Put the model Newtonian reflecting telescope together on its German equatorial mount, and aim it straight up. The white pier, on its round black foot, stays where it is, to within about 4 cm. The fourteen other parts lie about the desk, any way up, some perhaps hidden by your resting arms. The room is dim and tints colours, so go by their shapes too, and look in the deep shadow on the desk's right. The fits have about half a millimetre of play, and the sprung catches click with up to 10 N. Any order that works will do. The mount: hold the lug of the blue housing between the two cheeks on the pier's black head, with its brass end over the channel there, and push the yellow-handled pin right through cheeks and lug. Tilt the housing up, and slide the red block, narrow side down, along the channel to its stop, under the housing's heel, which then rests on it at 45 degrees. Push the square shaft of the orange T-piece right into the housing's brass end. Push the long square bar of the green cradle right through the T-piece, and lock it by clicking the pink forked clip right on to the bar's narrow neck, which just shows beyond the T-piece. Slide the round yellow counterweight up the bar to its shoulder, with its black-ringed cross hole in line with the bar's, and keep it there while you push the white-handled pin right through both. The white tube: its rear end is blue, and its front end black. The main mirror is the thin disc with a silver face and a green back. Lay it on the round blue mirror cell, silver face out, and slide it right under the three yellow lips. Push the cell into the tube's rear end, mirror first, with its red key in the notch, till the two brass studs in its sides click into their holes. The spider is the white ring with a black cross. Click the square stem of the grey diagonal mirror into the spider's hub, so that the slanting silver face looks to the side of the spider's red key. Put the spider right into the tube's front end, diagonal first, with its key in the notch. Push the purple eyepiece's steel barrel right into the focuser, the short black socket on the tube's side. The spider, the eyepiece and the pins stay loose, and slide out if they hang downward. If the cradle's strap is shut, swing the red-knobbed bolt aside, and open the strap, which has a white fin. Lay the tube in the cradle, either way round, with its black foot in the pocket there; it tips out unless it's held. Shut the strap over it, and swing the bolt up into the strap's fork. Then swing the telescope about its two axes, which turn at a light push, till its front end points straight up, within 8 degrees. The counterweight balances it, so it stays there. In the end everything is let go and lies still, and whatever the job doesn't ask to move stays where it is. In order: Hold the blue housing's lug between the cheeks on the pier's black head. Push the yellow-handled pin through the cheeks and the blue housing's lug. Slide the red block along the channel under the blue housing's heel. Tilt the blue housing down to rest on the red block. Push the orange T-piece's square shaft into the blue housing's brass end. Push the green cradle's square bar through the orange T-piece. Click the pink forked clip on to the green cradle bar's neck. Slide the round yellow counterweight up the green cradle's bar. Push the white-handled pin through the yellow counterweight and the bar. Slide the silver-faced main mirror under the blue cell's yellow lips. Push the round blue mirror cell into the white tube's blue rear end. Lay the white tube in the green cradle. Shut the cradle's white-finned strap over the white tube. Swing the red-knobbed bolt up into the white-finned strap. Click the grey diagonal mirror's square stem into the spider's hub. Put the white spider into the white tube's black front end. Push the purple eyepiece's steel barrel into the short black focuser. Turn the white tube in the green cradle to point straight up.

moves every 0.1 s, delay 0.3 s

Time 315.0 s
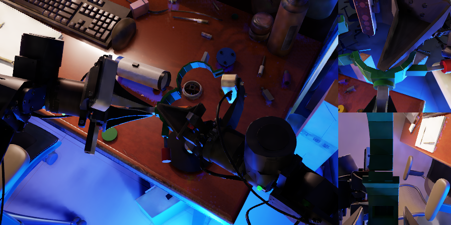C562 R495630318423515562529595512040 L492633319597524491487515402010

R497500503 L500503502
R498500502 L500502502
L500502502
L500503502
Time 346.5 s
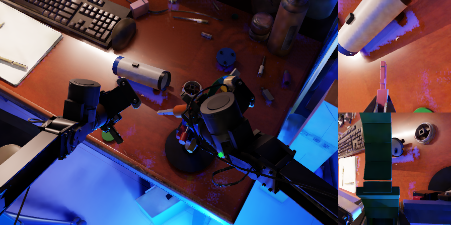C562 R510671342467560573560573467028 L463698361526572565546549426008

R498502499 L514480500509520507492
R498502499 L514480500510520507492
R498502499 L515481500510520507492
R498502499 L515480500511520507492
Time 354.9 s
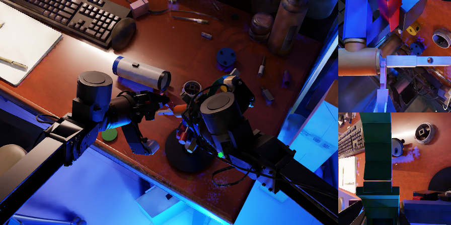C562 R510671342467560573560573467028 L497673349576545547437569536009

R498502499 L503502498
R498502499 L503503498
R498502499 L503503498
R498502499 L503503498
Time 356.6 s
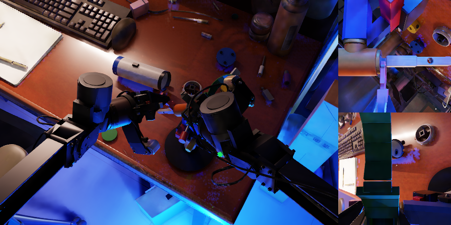C562 R510671342468559574560573467028 L497673350576544548437569536009

R497502496498498501490 L508510493497502501492
R497502496498498501490 L509511492497502500492
R496502495498498501490 L508510493497503500492
R497502496 L502503497
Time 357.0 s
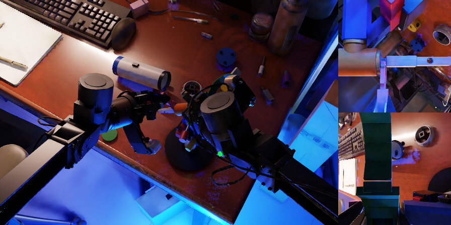C562 R511671343468559574559573467028 L497673350575543549437568536009

R497502496 L502503497
R497502496 L502503497
R497502496 L502503496
R497502496 L502503496
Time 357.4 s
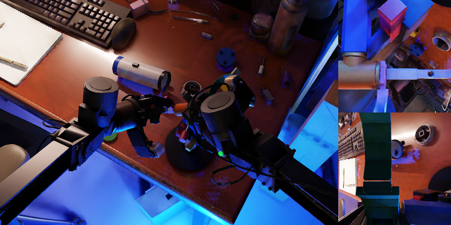C562 R511671343468559574559574466028 L499675349575544548437568536009

R497502496 L502503497
R497502496 L502503497
R497502496 L502503497
R497502497 L502503497
R497501497 L502503497
R498502497 L502503497
R498502497 L502503497
R497502497 L502503497
R497502497 L502502497
R497501497498498500514 L502503497499501500514
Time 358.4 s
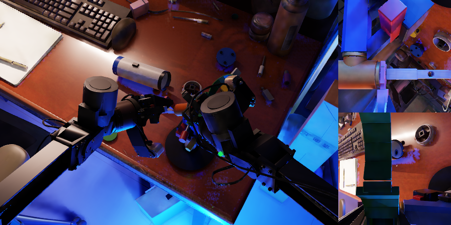C562 R511671343468559574559574466028 L499675349576544548437569536009

R497502497498498500512 L502503497499501500513
R500501499499499500509 L500501499499500500509
R512496510504506498500 L497500503
R514495512504507497500 L497500503
R515495511504507497500 L496500502
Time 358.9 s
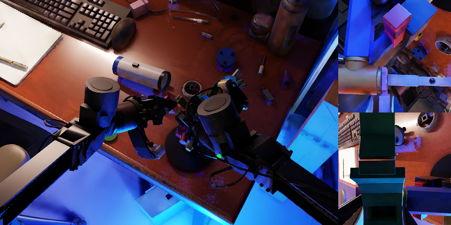C562 R506672339461562568559574467038 L500675348577544546438569537020

R515495511504507496500 L496501502
R515495511504507496500 L496501502
R515495511504507496500 L496501502
R515495511504507496500 L496500502
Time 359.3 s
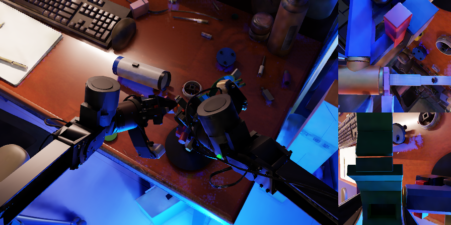C562 R506672340461561569558574467038 L500675348577544545438569537020

R515495511504507496500 L496500502
R513496509504506497500 L496501502
R510497507503504498500 L496500502
R505497504 L496500502
R501495502 L497500502
R501495502 L497500502
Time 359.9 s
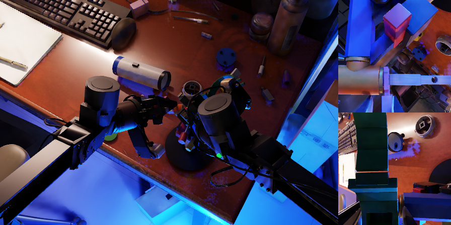C562 R510672342467561572559573465038 L500675348577545545438570537020

R501495502 L496500502
R501495502 L496500502
R501495502 L496500502
R501495502 L497500502
R500496502 L497500502
R500497501 L497500502
R500497501 L497500502
R500498501 L497500502
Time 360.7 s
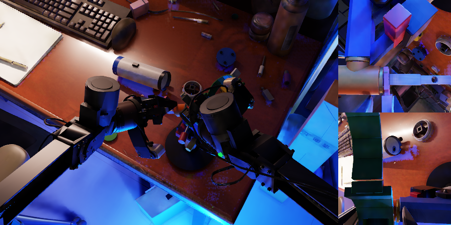C562 R510672342467561572559573466038 L500675348577545545438570537020

R499498501 L497500502
R499498501 L497500502
R499498501 L497500502
R499498501 L498500502
R499498501 L498499502
R499498501 L499499501
L499499501
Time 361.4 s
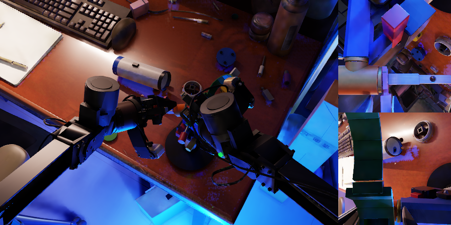C562 R510672342467560573559573466038 L500676348577545545438570536020

L499499502
L499499502
L499499501
L499498501
